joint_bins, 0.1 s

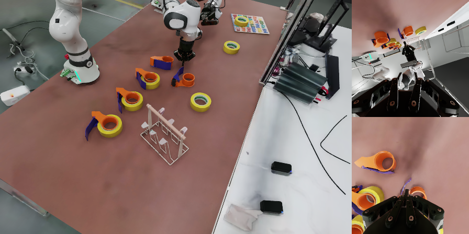R joints 32 22 0 -117 0 137 -85, 496 -219 103, -5 0 -100, 89 46 -4, 0. L joints -5 29 -24 -124 -109 111 -4, 478 47 246, 3 -100 0, 94 3 34, 42. Camera 851 -1134 873, -22 55 -80, 89 45 6

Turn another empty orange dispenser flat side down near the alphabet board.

127 128 129 128 127 128 128 0 128 128 128 128 128 128 128 118
